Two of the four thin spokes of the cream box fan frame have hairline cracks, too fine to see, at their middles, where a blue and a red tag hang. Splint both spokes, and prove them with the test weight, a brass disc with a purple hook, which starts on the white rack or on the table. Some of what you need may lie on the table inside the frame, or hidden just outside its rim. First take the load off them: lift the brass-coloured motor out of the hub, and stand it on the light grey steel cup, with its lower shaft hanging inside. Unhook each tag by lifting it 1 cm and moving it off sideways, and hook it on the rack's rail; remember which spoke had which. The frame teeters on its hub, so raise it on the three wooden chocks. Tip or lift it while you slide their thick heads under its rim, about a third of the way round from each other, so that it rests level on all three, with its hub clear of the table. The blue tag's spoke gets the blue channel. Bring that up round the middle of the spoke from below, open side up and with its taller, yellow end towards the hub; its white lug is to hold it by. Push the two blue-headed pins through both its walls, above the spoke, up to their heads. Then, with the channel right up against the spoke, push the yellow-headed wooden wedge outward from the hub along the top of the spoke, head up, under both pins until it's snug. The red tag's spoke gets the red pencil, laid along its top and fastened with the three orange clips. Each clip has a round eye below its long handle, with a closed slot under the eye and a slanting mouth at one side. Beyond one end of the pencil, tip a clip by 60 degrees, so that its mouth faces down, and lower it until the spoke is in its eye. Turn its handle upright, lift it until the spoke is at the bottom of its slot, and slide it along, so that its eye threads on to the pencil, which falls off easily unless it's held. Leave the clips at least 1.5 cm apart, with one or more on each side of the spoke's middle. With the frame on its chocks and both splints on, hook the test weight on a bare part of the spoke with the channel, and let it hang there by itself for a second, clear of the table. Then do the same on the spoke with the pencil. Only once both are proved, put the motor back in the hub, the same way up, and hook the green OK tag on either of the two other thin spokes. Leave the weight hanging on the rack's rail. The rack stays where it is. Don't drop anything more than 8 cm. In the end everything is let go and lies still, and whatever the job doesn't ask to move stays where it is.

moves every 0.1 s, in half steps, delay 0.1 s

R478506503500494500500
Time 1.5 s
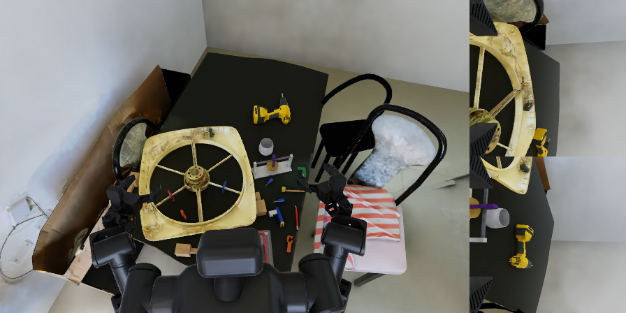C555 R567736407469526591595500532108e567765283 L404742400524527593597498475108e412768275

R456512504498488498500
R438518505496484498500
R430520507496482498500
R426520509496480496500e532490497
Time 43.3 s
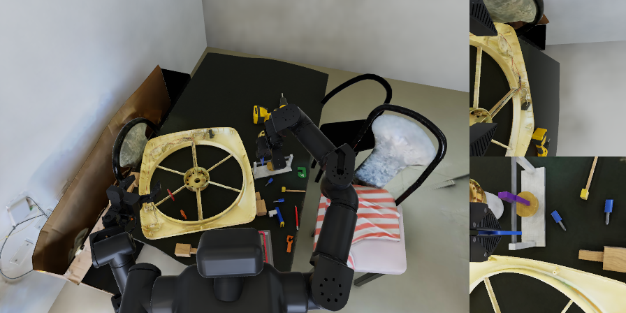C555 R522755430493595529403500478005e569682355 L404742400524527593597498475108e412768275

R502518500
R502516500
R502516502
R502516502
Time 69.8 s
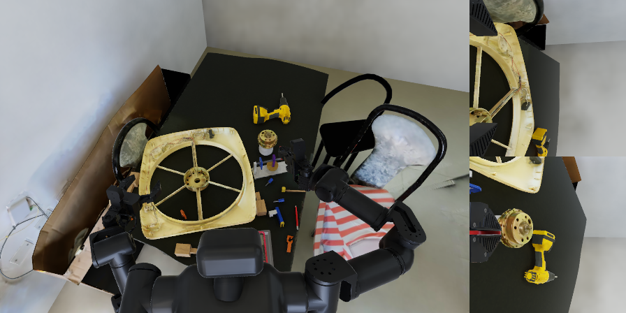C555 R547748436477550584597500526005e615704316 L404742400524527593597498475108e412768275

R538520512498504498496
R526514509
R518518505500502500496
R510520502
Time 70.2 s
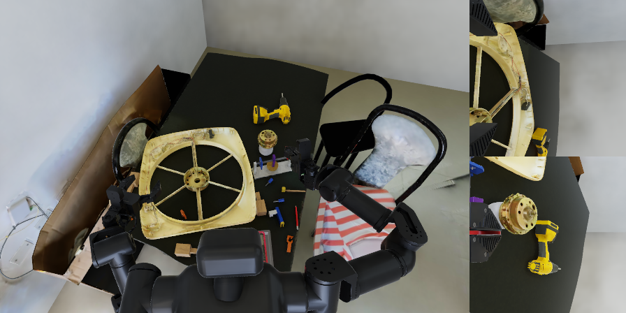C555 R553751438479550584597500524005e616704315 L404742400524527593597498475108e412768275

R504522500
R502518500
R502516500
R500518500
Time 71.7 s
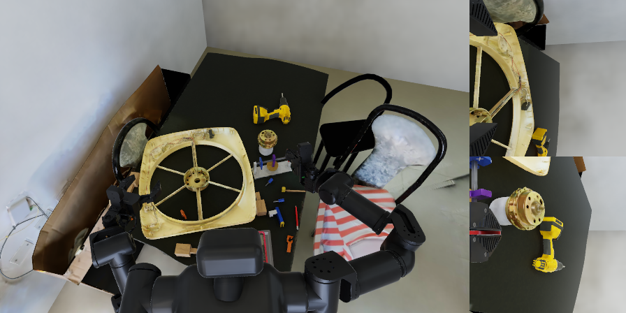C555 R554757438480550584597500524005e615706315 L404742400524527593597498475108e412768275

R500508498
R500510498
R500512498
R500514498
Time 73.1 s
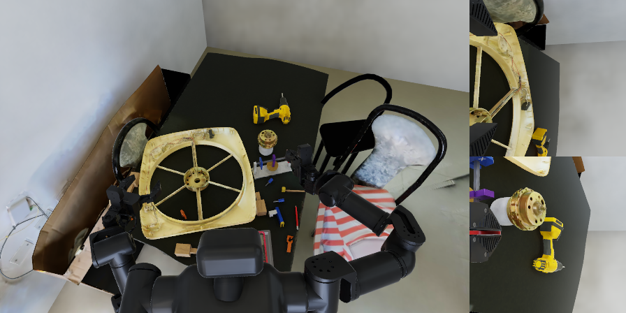C555 R555758437479549584597500524005e616706314 L404742400524527593597498475108e412768275

R505498488
R504500492
R502500490
R503500488
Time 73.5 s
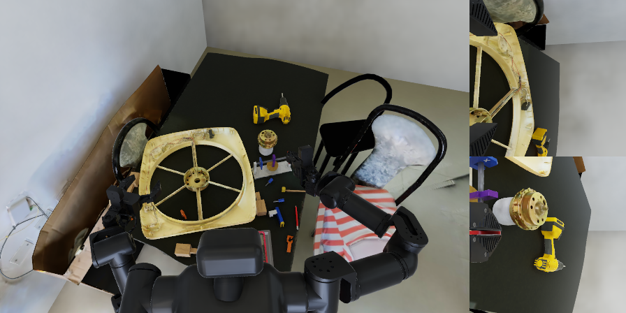C555 R555758435479549584597500524005e617705312 L404742400524527593597498475108e412768275

R502500492
R502506496
R500510500
R500510500
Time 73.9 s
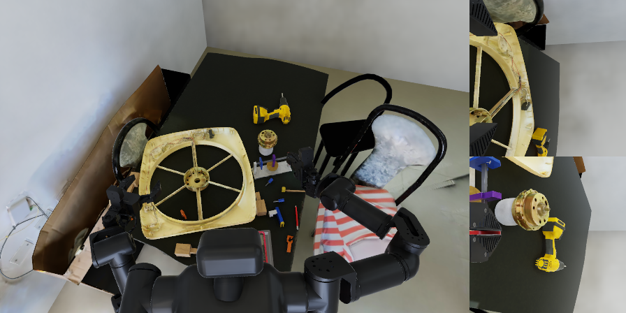C555 R555759434479550584597500524005e617705311 L404742400524527593597498475108e412768275

R500510500
R500512500
R500512500
R500512502
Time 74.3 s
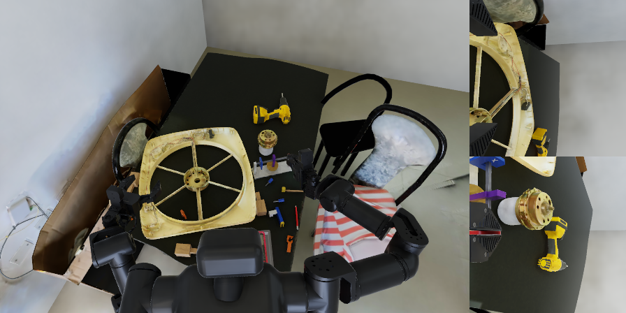C555 R556761434480550584597500524005e617706311 L404742400524527593597498475108e412768275

R500512502
R500512500
R498512502
R498512506
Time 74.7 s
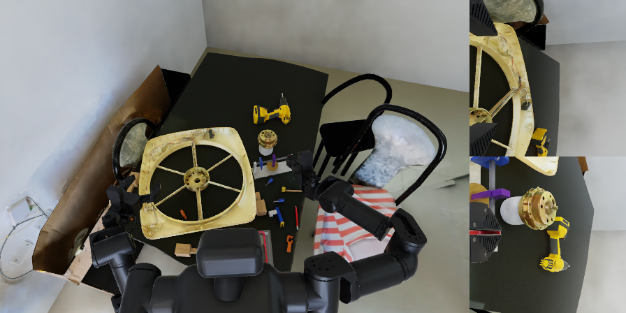C555 R556764434480550584597500524005e617707312 L404742400524527593597498475108e412768275

R498508504
R498502506
R498500510
R495500512
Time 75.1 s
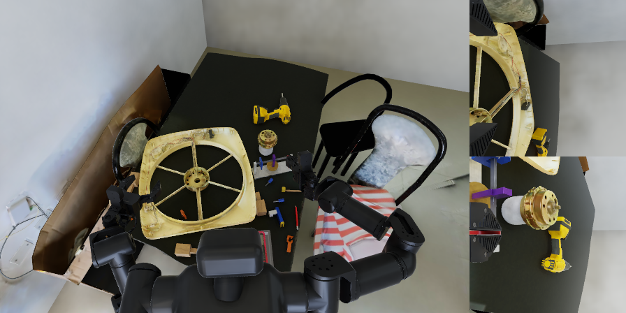C555 R555765435480550584597500524005e616708313 L404742400524527593597498475108e412768275

R497500512
R498500510
R497500512
R498498508
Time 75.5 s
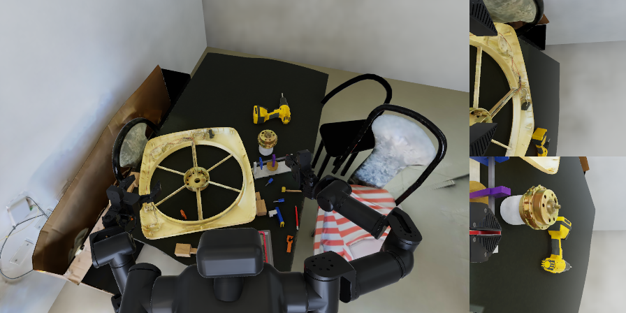C555 R555766436480550584597500524005e615709314 L404742400524527593597498475108e412768275

R498496504
R498496504
R498496502
R498496502
R500496502
R500496502
R498496502
R498496502
R500496502
R500496502
R498496502
R498496502
R500496502
R500496502
R498496502
R498496502
R500496502
R500496502
R498496502
R498496502
R500496502
R500496502
R500496502
R498496502
R500496498
R502498492
R502492492
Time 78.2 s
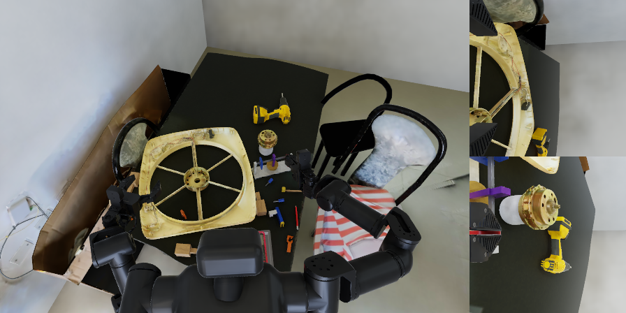C555 R555766437480550584597500524005e615709314 L404742400524527593597498475108e412768275

R500490496
R500490500
R500492506
R500496510
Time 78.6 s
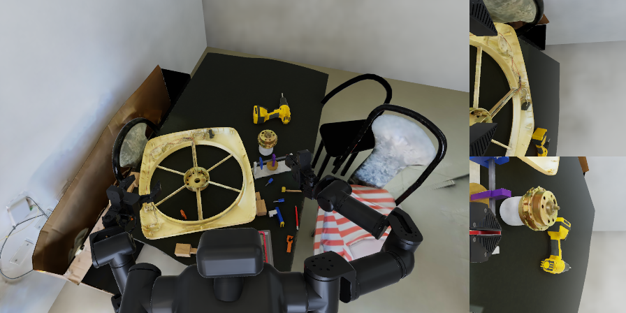C555 R555765436479550584597500524005e615708314 L404742400524527593597498475108e412768275

R499498512
R498500510
R498500510
R495498512
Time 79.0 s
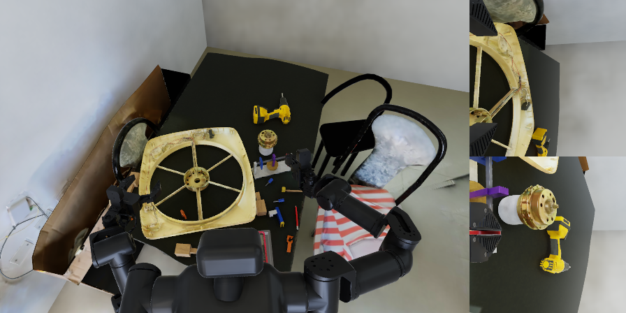C555 R555765438480550584597500524005e615709315 L404742400524527593597498475108e412768275

R498498508
R498498504
hold
hold
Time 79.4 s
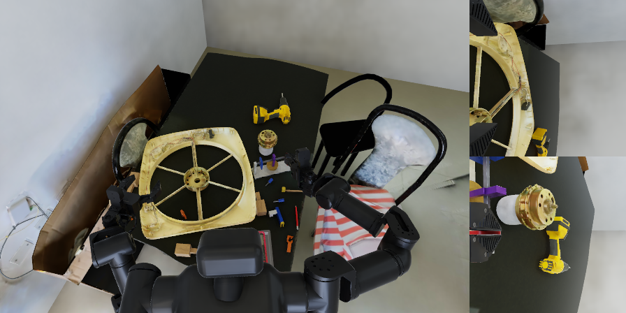C555 R554765439480550584597500524005e614709316 L404742400524527593597498475108e412768275

R500498504
R498500506
R498500508
R498500506
R498498510
R497498514
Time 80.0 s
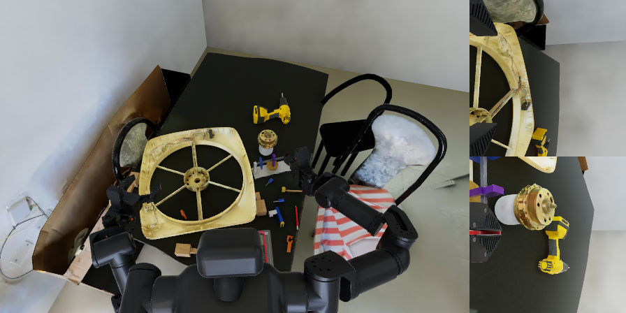C555 R554765440480550584597500524005e613710317 L404742400524527593597498475108e412768275

R498500510
R498498510
R497498512
R498498510
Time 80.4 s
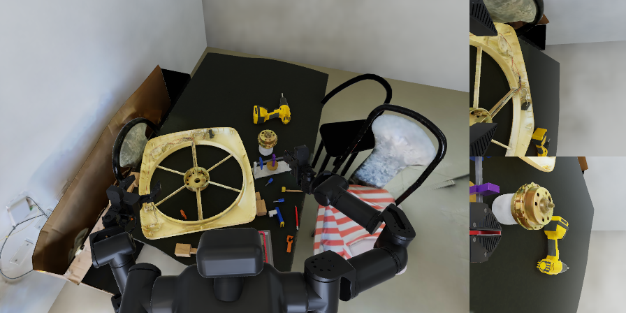C555 R553765442480550584597500524005e613711318 L404742400524527593597498475108e412768275

R498500506
hold
R500504500
R500510500
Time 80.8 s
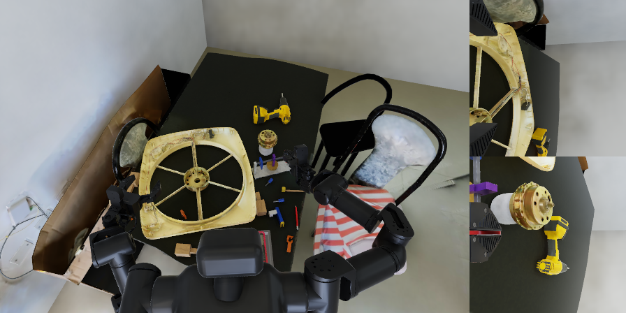C555 R553766443480550584597500524005e612711319 L404742400524527593597498475108e412768275

R500512500
R500508500
hold
hold
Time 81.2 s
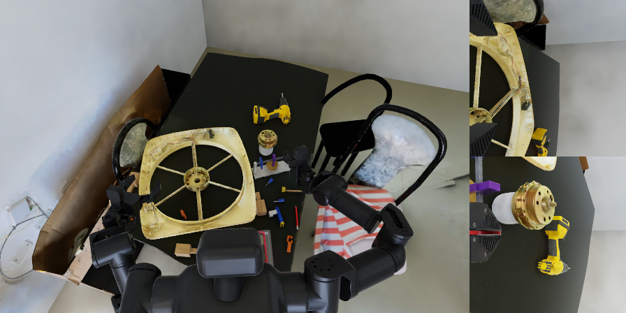C555 R553767443480549585597500524005e612712319 L404742400524527593597498475108e412768275

hold
R500500500500500500540
R500500500500500500540
R500500500500500500540
R500500500500500500540
R500500500500500500540
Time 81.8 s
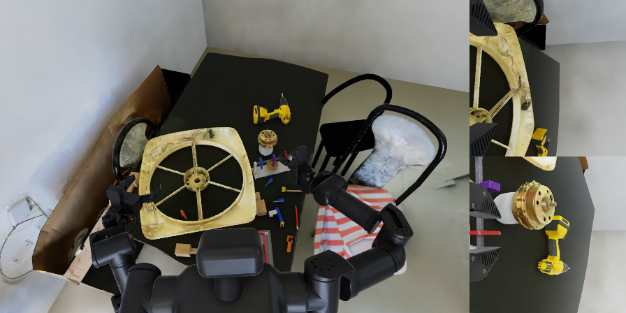C555 R553767443480549585597500524050e612712318 L404742400524527593597498475108e412768275

R500500500500500500531
R500500500500500500517
R500500500500500500507
hold
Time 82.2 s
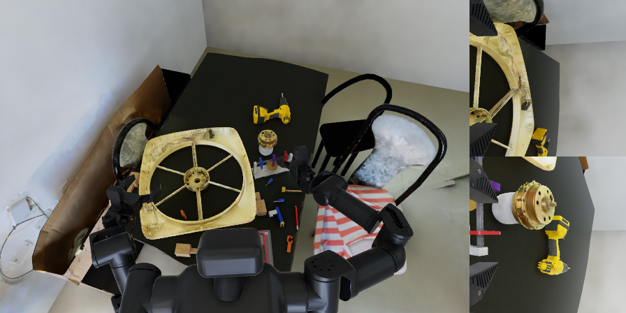C555 R553767443480549585597500524081e612712318 L404742400524527593597498475108e412768275

hold
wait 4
R503494488
R505488476
R502486456498492496500
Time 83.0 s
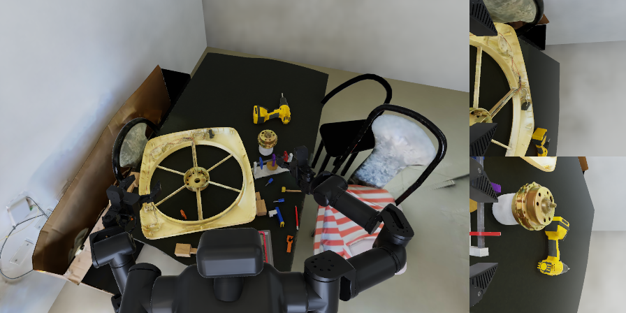C555 R553766441479549584597500524081e613710317 L404742400524527593597498475108e412768275

R497488442496484492500
R489498441493474488500
R480508449491468486500
R482508457491468486500
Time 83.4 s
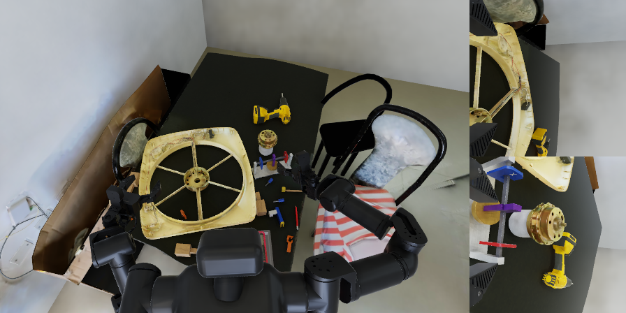C555 R550766429469555577591494541081e617705312 L404742400524527593597498475108e412768275

R482508459491468484500
R484508461491468484500
R480508461491468486500
R482508461491470486500
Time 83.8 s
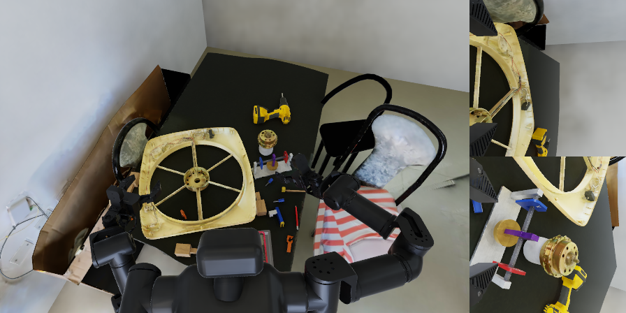C555 R546769421458565564577489562081e618702310 L404742400524527593597498475108e412768275

R482508459491468484500
R482506459491468484500
R480506461491468486500
R476508461491466486500
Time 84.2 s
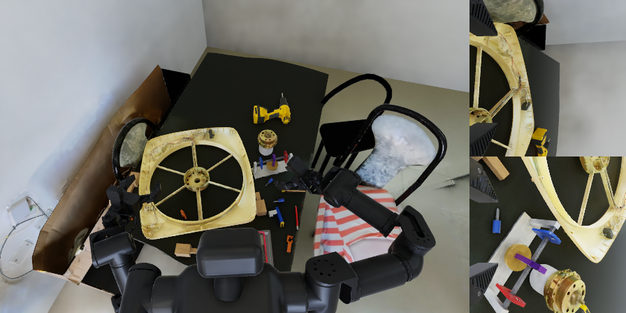C555 R542772412453574547559487580081e618701312 L404742400524527593597498475108e412768275

R476510461491466486500
R476508461491468486500
R476508461493468486500
R476508461493468486500
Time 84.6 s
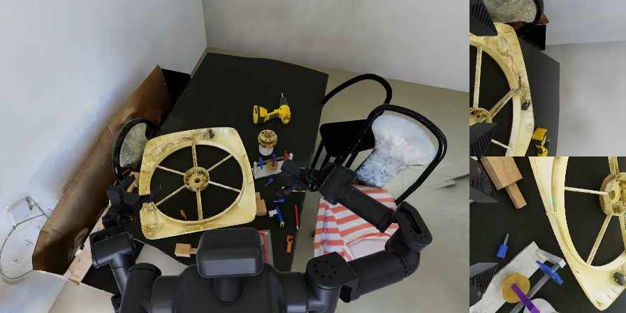C555 R538774403451582530536487592081e616701315 L404742400524527593597498475108e412768275

R476512459491468484500
R476510461491466486500
R474510459491466486500
R478510463491470486500
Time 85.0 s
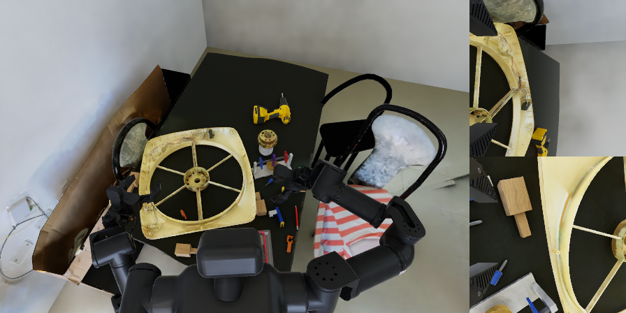C555 R533777394456589512511492599081e614702320 L404742400524527593597498475108e412768275

R479508467493474488500
R483506475494480492500
R487504479496484494500
R489504483496486494500
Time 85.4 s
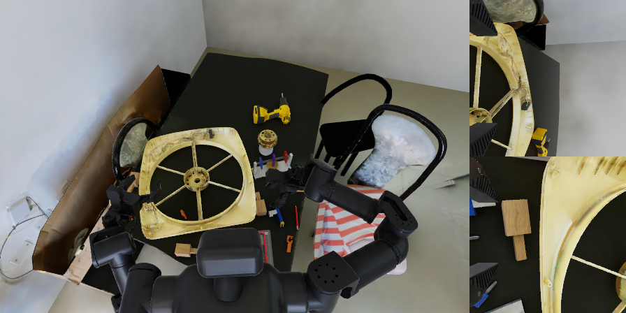C555 R530779389461592501495497600081e611702324 L404742400524527593597498475108e412768275

R491502486498488496500
R491502488498490496500
R493502488498492496500
R491502488498492496500
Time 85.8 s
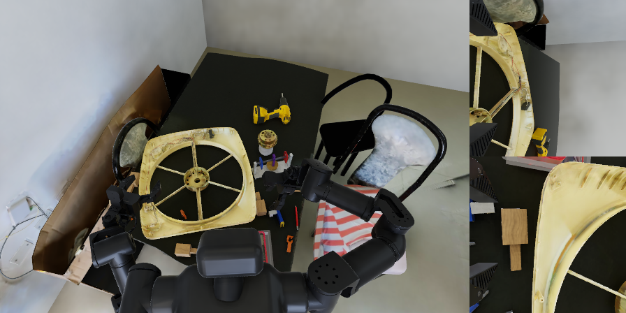C555 R528779386464593497488499599081e610702326 L404742400524527593597498475108e412768275

R493502488498492496500
R494500492
R498500498
hold
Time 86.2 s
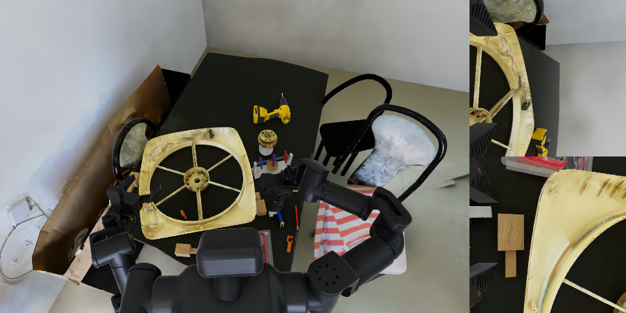C555 R528780384466594495484500599081e609702327 L404742400524527593597498475108e412768275

hold
R494508498
R488518497
R486526495
R490528496
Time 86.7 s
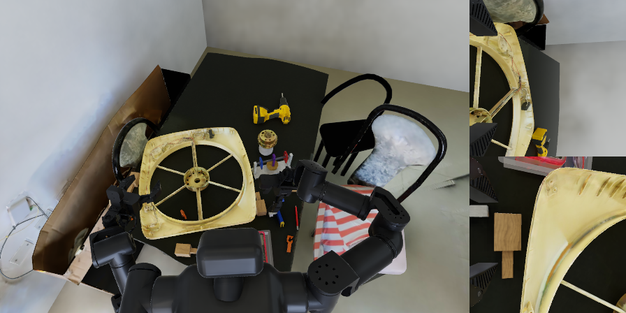C555 R525782384466594495484499599081e608703328 L404742400524527593597498475108e412768275

R492524498
R494516498
R496514500
R496514500
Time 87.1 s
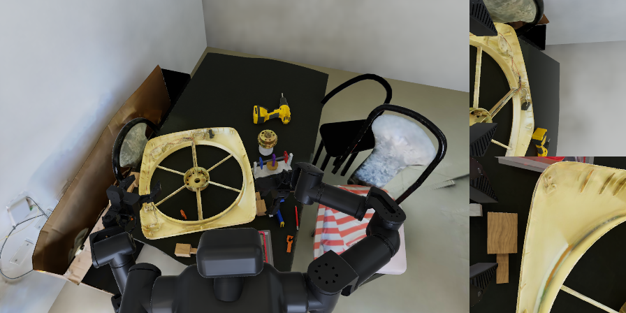C555 R524786384466594495484500599081e607705329 L404742400524527593597498475108e412768275

R494516500
R494514500
R496514500
R498508500
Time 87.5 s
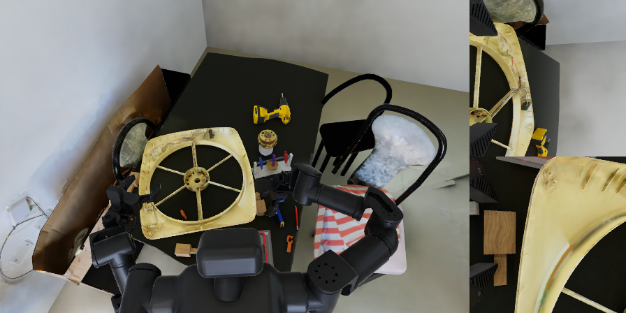C555 R523789383466594495484500599081e606705330 L404742400524527593597498475108e412768275

hold
hold
hold
R500500500500500500460
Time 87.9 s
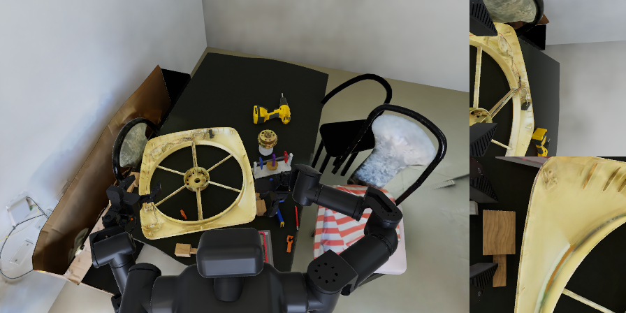C555 R523789383466594495484500599081e606706330 L404742400524527593597498475108e412768275

R500500500500500500460
R500500500500500500460
R500500500500500500460
R500500500500500500460
